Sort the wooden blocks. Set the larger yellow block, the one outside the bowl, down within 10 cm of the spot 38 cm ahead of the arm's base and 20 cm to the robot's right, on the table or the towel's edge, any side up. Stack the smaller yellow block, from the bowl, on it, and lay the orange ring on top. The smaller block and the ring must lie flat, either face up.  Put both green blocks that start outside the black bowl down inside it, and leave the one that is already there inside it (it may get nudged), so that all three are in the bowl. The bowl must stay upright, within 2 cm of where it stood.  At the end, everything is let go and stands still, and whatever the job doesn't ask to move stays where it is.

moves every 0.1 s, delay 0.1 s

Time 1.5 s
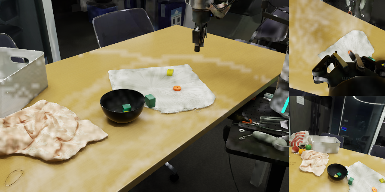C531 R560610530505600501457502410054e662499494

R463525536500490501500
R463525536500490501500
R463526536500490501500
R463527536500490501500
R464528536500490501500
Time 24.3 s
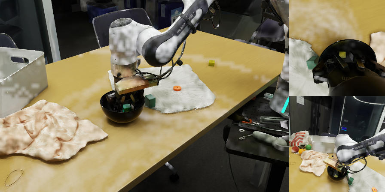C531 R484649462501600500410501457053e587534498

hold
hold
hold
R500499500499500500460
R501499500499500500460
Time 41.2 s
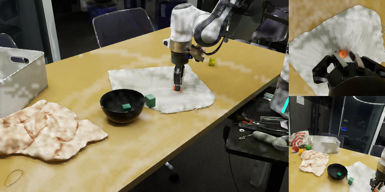C531 R540649516503600499475500403054e625504509

R495504501
R497503501
R499503501
R500502501
hold
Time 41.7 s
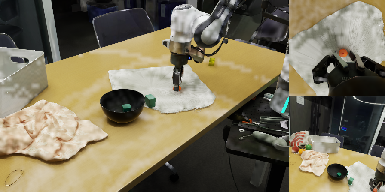C531 R538650516501600499475500403054e624505510

hold
R502499499
R502499499
R502499499
R502499499
R502499499
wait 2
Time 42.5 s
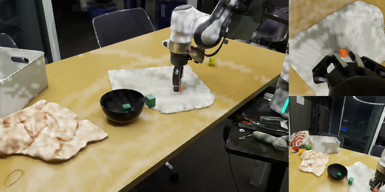C531 R538650516501600500475500403054e623505510

hold
hold
R500498500501500500460
R500498500501500500460
R500498500500500500460
R501499500500500500460
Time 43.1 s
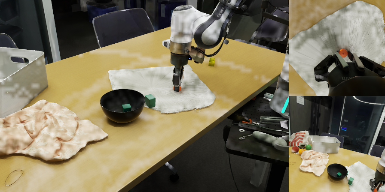C531 R538650516500600500475500403035e624505510

R501499501500500500465
R501500500500500500465
R500500500500500500465
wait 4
R501489502
R502477504
R510470512
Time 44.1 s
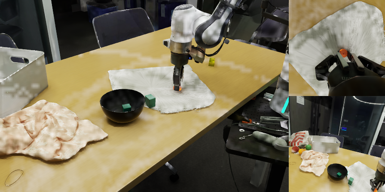C531 R538649517500600500475500403035e625504509

R519467520
R527471528
R532477532
R534482533498498498490
R535486533497498498490
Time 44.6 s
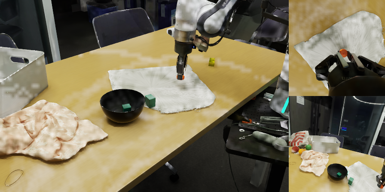C531 R543640526499600502473502404035e635501507

R534488532497498499490
R533490532497498499490
R533491532497498499490
R532492531497498499490
R532492531497498499490
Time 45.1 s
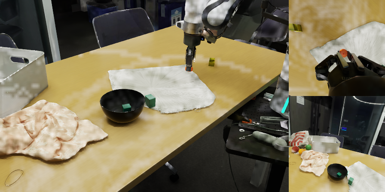C531 R555636540500600502473502404035e643499506

R531492531497498499490
R531492532497498499490
R531492532498498500490
R531493532498498500490
R531493532498498500490
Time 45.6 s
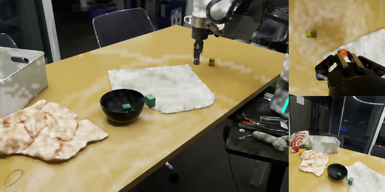C531 R566634554500600502473502404035e649498506

R531493533498497499490
R531494534498497499490
R531494535498497499490
R531495536499497499490
R532497536499497499490
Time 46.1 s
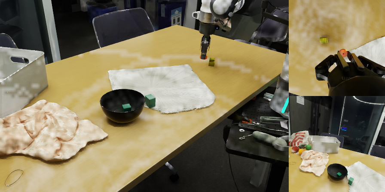C531 R576633566499600501472501404035e653498506

R531498537499497498490
R531500537499497498490
R528502536499497498490
R521502529499497498490
R514508525499496498490
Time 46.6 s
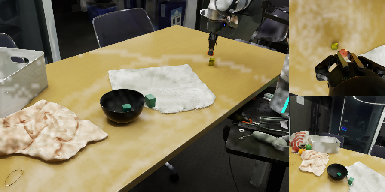C531 R588633578499600500472500404035e654498507

R509513521499496498490
R506516520500496498490
R504517520500497499490
R502514518500497499490
R501512515
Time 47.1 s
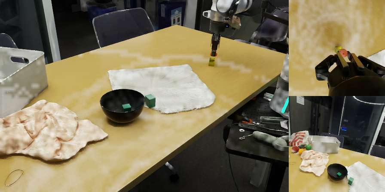C531 R591636581500600500473500404035e653499510

R499511513
R498512512
R498512512
R498513511
R498511511
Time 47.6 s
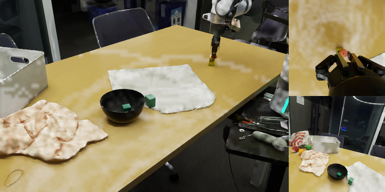C531 R592639582500600500473500404035e650499512

R498509511
R497506510
R497504510
R497503510
R497503510
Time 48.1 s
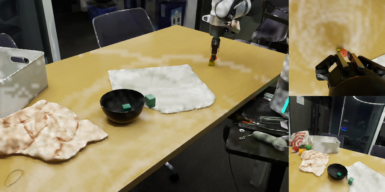C531 R592641582501600500474500404035e649499513

R497503509
R498503506
R498502503
hold
hold
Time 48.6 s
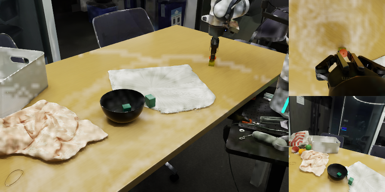C531 R591642585501600500475500403035e647500515

R500499498
R500499498
R500499498
R500499498
R500499498
R500499498
R500499498
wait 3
R501499499500501500521
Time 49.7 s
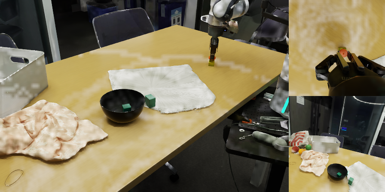C531 R591642585500600500475500403035e646500515

R501499499500500500521
R501499499500500500521
R501499498500500500515
R501499498500500500507
hold
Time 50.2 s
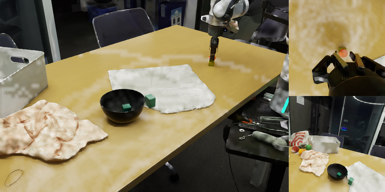C531 R591642585500600500475500403056e646500515

hold
hold
hold
hold
hold
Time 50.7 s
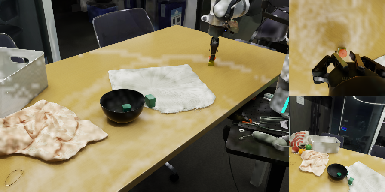C531 R591642584500600500475500403056e648500514

hold
R497489498
R495477494
R486473484500497500500
R479472475500496500500
R474478468500494499500
R471484462500494499500
R471490460500494499500
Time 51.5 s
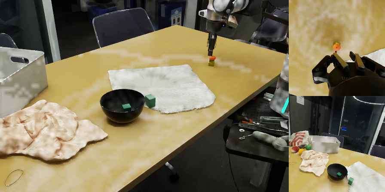C531 R585634578499600500481500402056e652499509

R471494460500493499500
R471496461500493499500
R471497461500493499500
R470498461500493499500
R470498460499493499500
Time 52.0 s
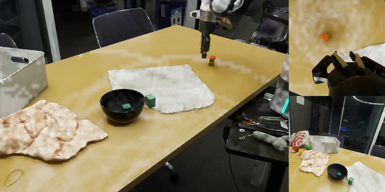C531 R572631562499600501492501400056e652498505

R469498460499493499500
R468498460499493499500
R467498461499493499500
R465498462499493499500
R463498462498493499500
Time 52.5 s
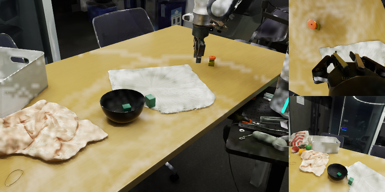C531 R562631547499600502504502400056e651498504

R462500462498493498500
R461501462498493498500
R461502462498493498500
R460503462498493498500
R460503461498493498500
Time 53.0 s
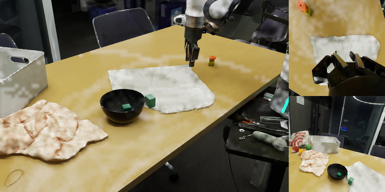C531 R552629535498600502514502401056e648499503

R460504461498492498500
R460504461498492497500
R460504461498492497500
R459504461498493497500
R459504461499493498500
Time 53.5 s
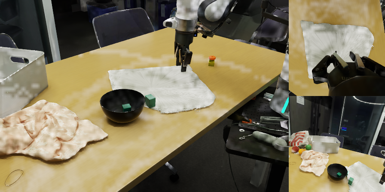C531 R540629521498600501526502403056e641499504

R459504461499493498500
R460505462499493497500
R460505463500492497500
R460506464501492497500
R459508464501493497500
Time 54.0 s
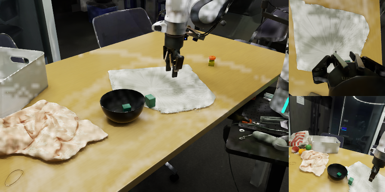C531 R529628506498600499536500407056e632501504

R459509464501493497500
R460510465501493498500
R468510476501495498500
R471512479501496498500
R474512482502497497500
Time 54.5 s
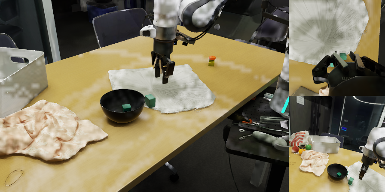C531 R518628493498600498545499411056e623505504

R475512483502497497500
R477511484502498498500
R480513487
R483514490502499498500
R485515492
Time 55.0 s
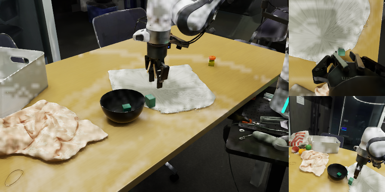C531 R512630487499600498548499413056e617508504

R486515493
R487514494502499498500
R487514494
R488513495
R489512496
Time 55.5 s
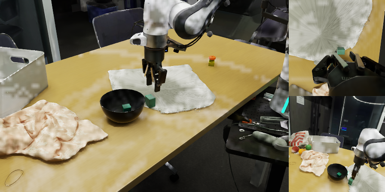C531 R510633484499600498550499413056e614509504

R490510497
R491509499
R492508499
R493507500
R493507500
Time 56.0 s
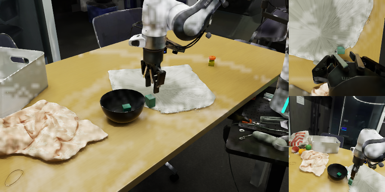C531 R509634484499600499550499413056e612510504

R494507499
R496506500
R497503501
R499501502
R500499502
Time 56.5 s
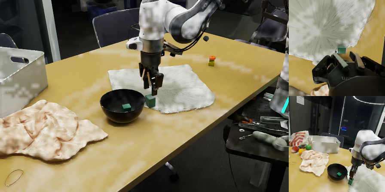C531 R507636483501600500550500413056e610512504

R501498501
R502498501
R502498500
R502498500
R502498501
R502498501
R502498501
R502498501
R502507501
R502514500
R501520500
R500523499
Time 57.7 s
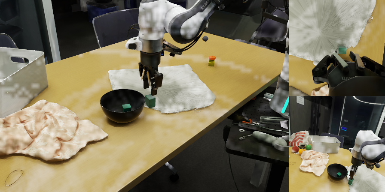C531 R508637484501600501550500413056e609512504

R498520498
R497519498
R496517498
R496517498
R497517497
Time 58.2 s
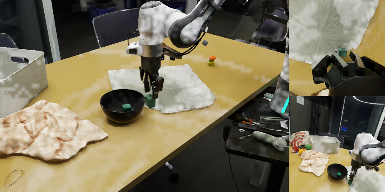C531 R508641484503600501550500413056e607513504

R497518497
R497516497
R497513497
R497511497
R496509497
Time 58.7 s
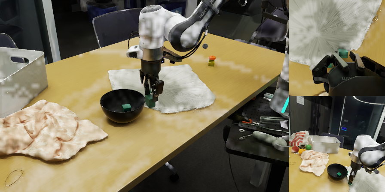C531 R509644484503600501550500413056e606514504

R496508497
R496508498
R496508498
R498507498
R499505499
R499502499
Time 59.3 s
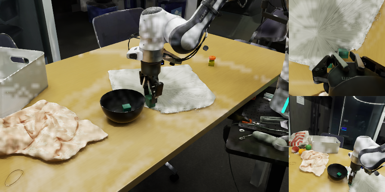C531 R508645484501600500550500413056e605515505

hold
hold
hold
R500499500500500500460
R500499500500500500460
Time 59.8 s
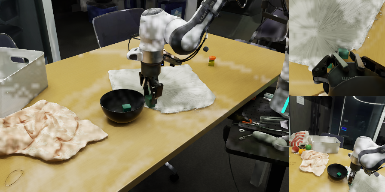C531 R508646484501600500550500413053e605515505

R500499500500500500460
R500499500500500500460
R500499500500500500461
R500499500500500500461
R500499500500500500461
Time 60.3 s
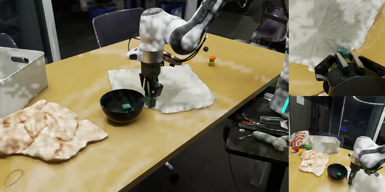C531 R508646484500600500550500413038e606515504

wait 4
R500486500
R500473500500501500490
R499459500500504500490
R501450499500508499490
R500447496499511498490
R499447492498512497490
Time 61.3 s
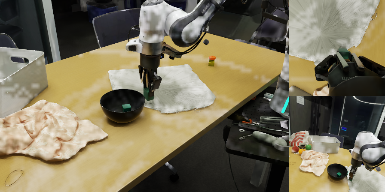C531 R506636485498600502546503411038e609512504

R493451488497513497490
R487455485497513497490
R477468480497514497490
R469479476497514497490
R463497473496515497490
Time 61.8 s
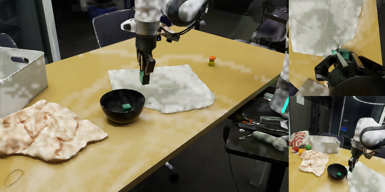C531 R500617482497600503529504405038e611511502

R458512473496515496490
R456525475497514496490
R455531478498514496490
R455533480499513496490
R455533481500513496490
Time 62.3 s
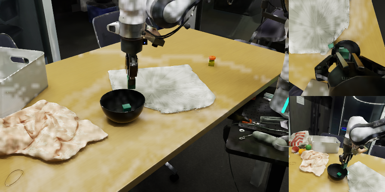C531 R487622473498600500512500401038e600519500

R456534483500511497490
R459534485500509497490
R469528489500506497490
R479528493500504497490
R486527497500502497490
